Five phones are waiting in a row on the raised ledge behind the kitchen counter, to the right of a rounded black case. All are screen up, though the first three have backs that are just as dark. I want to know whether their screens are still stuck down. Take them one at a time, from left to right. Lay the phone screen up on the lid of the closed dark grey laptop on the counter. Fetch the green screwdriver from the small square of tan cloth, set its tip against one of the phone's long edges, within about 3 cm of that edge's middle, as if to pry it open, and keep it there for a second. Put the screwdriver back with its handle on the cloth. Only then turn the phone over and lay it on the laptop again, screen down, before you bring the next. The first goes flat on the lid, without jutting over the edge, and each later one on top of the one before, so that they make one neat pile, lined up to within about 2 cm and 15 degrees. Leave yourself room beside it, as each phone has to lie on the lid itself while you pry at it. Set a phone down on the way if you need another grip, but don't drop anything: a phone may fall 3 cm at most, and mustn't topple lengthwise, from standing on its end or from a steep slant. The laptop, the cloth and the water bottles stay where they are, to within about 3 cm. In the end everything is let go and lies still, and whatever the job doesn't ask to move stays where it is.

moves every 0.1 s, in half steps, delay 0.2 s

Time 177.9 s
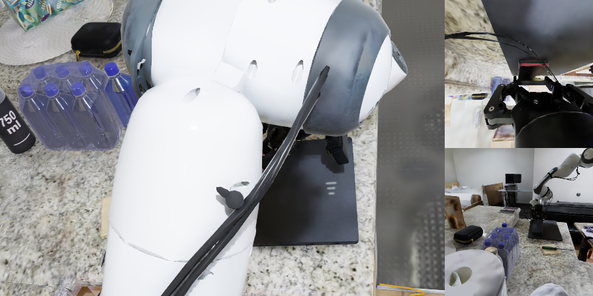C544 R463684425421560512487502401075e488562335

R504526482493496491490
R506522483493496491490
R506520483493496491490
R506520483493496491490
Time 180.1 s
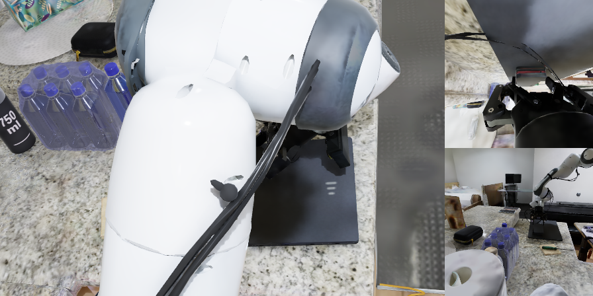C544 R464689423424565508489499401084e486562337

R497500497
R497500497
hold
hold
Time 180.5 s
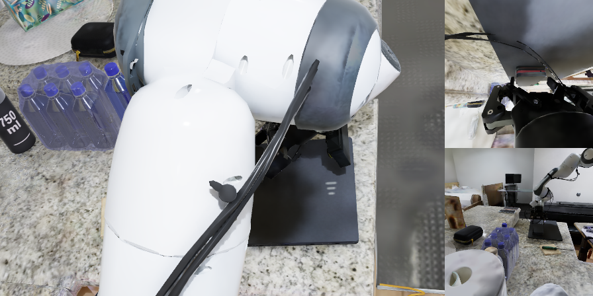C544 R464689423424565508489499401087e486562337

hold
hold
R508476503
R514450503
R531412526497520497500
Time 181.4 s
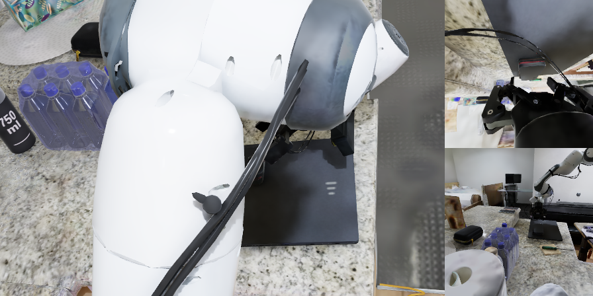C544 R468678427426566513479496402087e484558333

R535434595479580482500
R536444593479582482500
R537446593479582482500
R543450595479584482500
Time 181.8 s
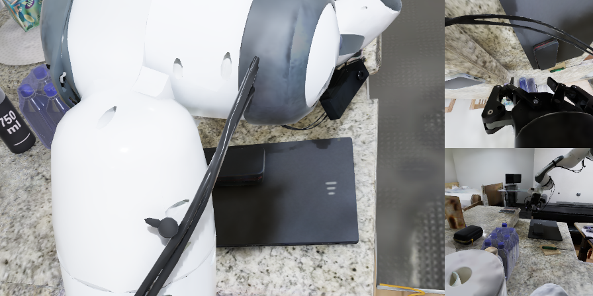C544 R475664441440574532444490418087e477551327

R548454599479584482500
R553466605479582482500
R554478612479582482500
R556498619481582483500
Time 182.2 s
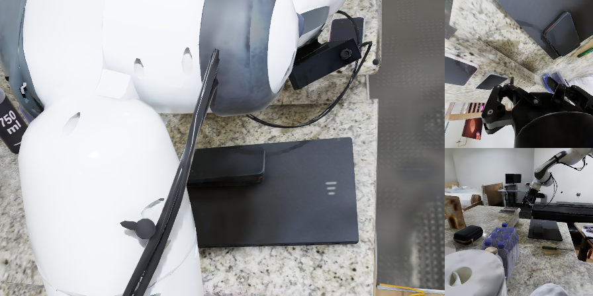C544 R480656454463582543414488450087e470549327

R559516628481582481500
R557530630483576481500
R553538628485570482500
R544536612488554485500
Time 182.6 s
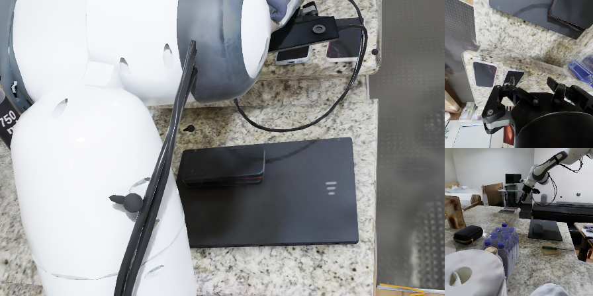C544 R488653467491591541400492495087e465553335

R536532593489542488500
R526522566495524490500
R518514546496512492500
R510510531498504493500
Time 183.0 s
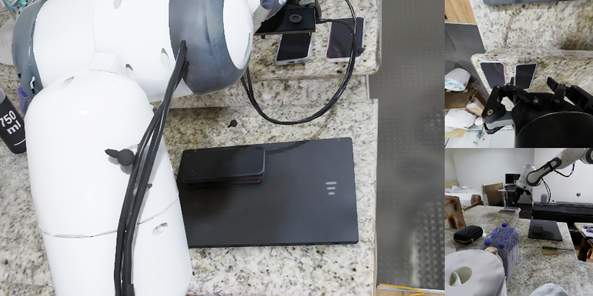C544 R492656478504593537402496519087e462560344

R507508523498500495500
R504508520498498495500
R500510517498498495500
R499510516
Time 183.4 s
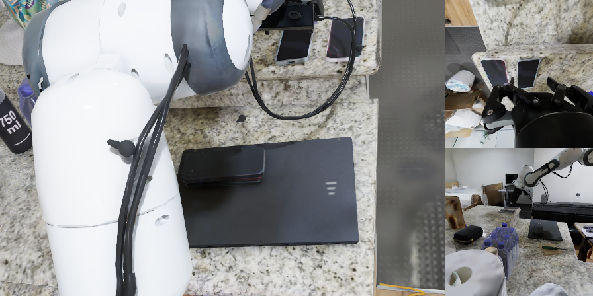C544 R494656481506593537403497523087e461563347

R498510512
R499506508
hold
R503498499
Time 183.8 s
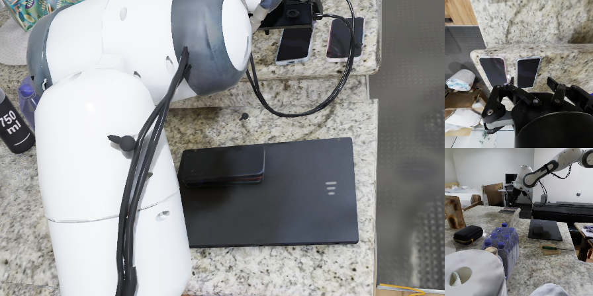C544 R494658483507593536402499522087e461565349

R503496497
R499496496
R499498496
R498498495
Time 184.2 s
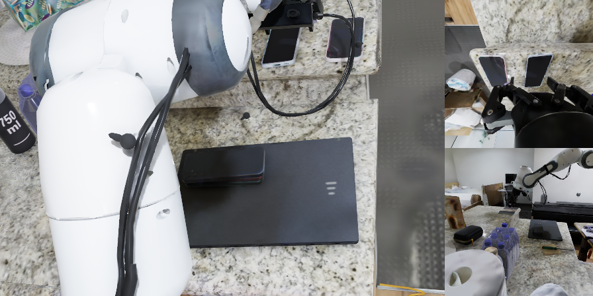C544 R494658483508593536402500522087e460566350

R498498495
R498498495
R498498495
R498498495
R486504497
R477510498
R470512500
R468516502
R476514502
R480514502
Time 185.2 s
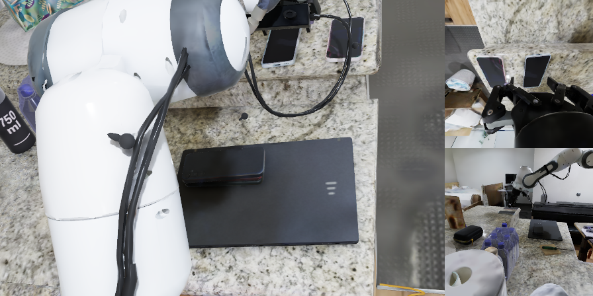C544 R492658483508593536402500522087e460566350

R484514503
R483516505
R481516506
R483516507
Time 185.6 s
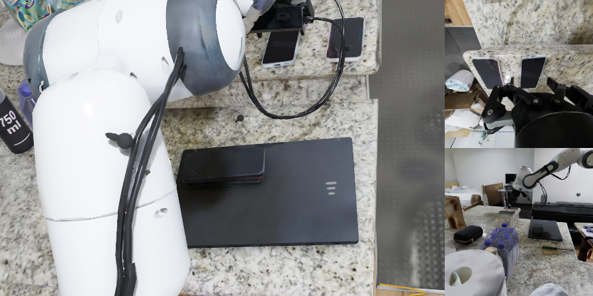C544 R489659483507593535402499522087e459566350

R487514508
R493512508
R497512508
R497510508
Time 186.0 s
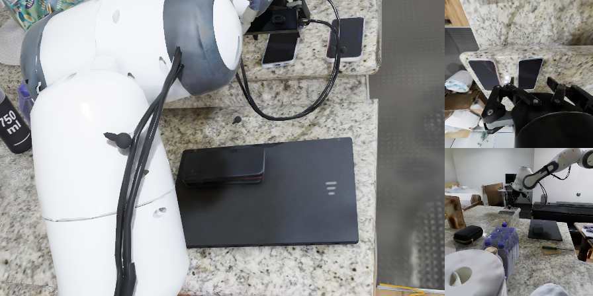C544 R487660483507594535402499522087e458566350

R497510508
R497510508
R498508506
R499504504
hold
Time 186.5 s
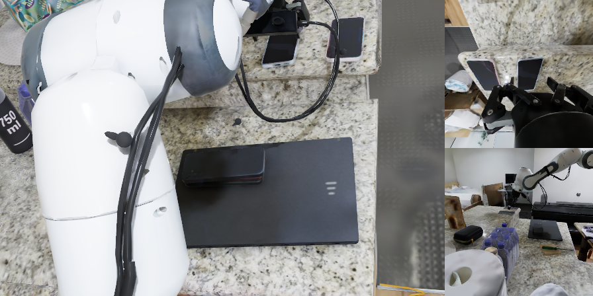C544 R487661484508593535402500522087e458567350

hold
hold
hold
hold
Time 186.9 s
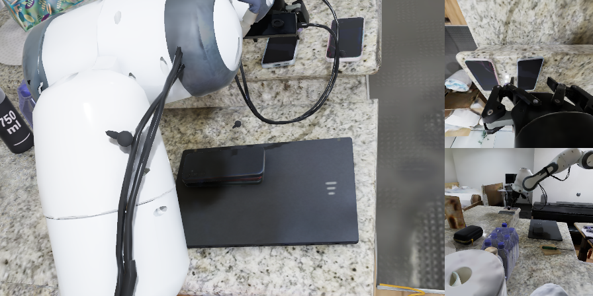C544 R487662484508593536402500522087e458567351

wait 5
R503522510
R505546521
R505562523
R505570527
R507556528
R506534525
R507516523
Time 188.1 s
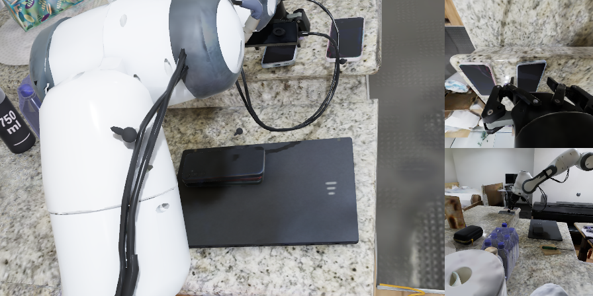C544 R487668485508593535402500522087e458570353

R504506518
R505502517
R504506514
R502508511
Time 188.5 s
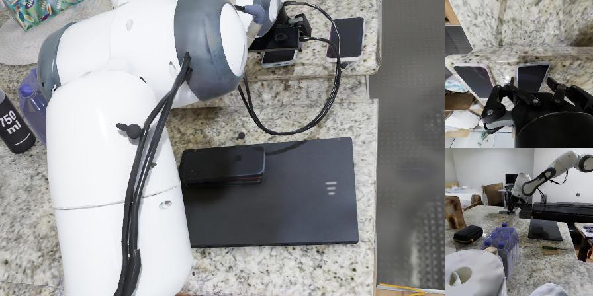C544 R487671486508593535402501522087e458572354

R501508509
R500506506
R499502504
hold
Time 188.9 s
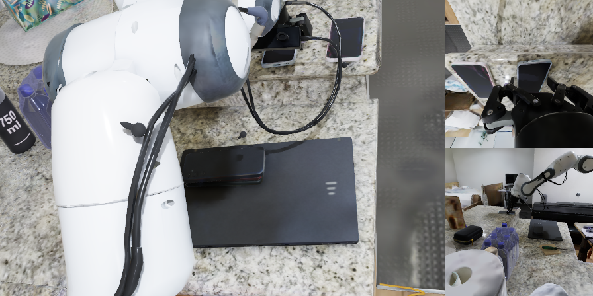C544 R488672488508593536402500522087e459573355

hold
R497498497
R498498495
R498500495
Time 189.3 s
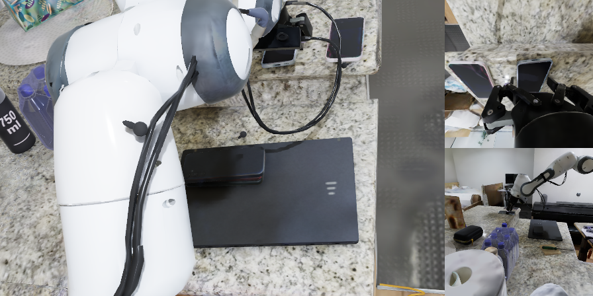C544 R488672488508593536403500522087e459574356

R499500496
R499500496
R499500496
R499500496
R499500496500498500460
R499498496500498500460
R499498496500498500460
R499498496500498500460
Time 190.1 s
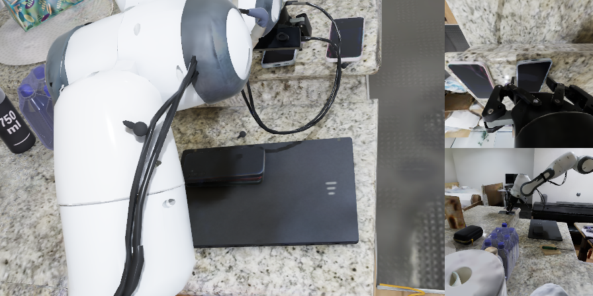C544 R488672488508593536402499522079e459574356

R499498496500498500460
R499498496500500500460
R499498496500500500460
R499500496
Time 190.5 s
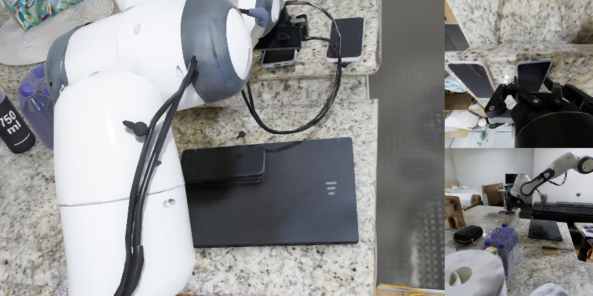C544 R488672488507593536402500521073e459574356

R499500496
R499500496
hold
R498470493
R499440489
R505412449500482500490
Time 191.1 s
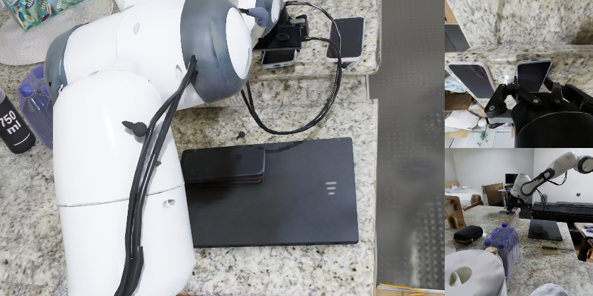C544 R488672487507593536402499521073e459572354

R509394408501464498490
R517418358498442499490
R524448320497428501490
R527476300500420500490
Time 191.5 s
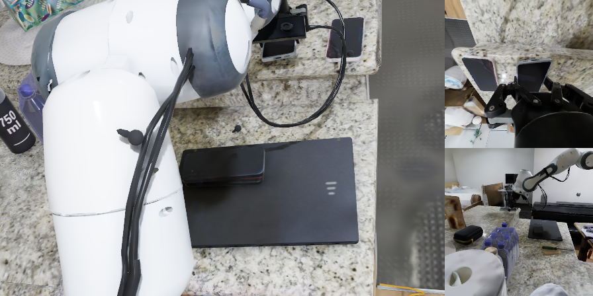C544 R488663482504593537401500511073e461566349

R528494292500416500490
R527502293503416499490
R523502299503414499490
R518508307503414499490
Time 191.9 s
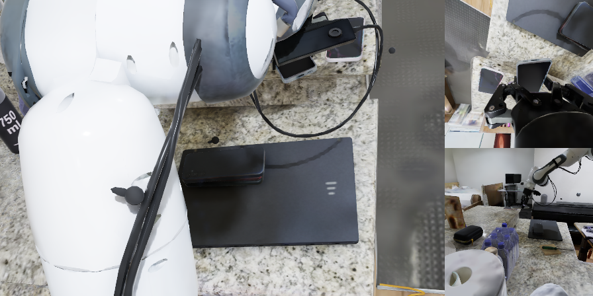C544 R493660456488593534405498470073e467552332

R515514315504412499490
R508534329504412499490
R502552342506412500490
R492578358506414500490
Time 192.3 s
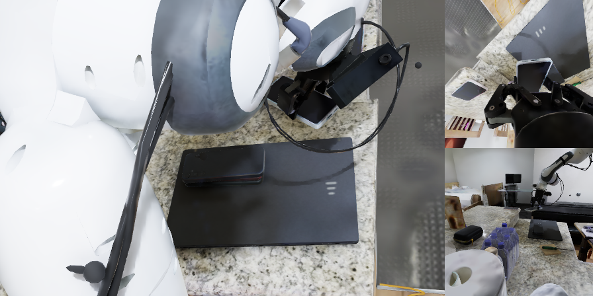C544 R496664426473593524428498431073e468544318

R485596372504416499490
R485604395504426501490
R490608414502434501490
R503594454503458499490
